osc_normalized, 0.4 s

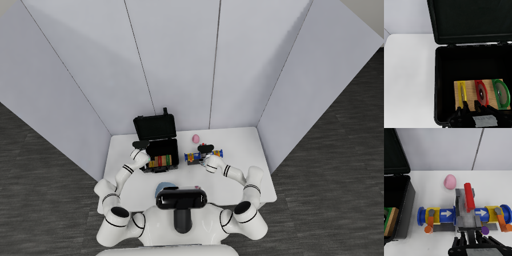R 447 -133 142, 50 4 -86, 7 -100 -1, 27. L 455 242 149, 37 4 -93, 10 -100 0, 19. Camera -125 -44 1376, 56 -1 -83, -4 -100 -2

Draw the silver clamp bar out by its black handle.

[-0.003, -0.001, -0.003, -0.005, 0.007, -0.003, 1.00, 0.000, 0.000, 0.000, 0.000, 0.000, 0.000, 0.36]
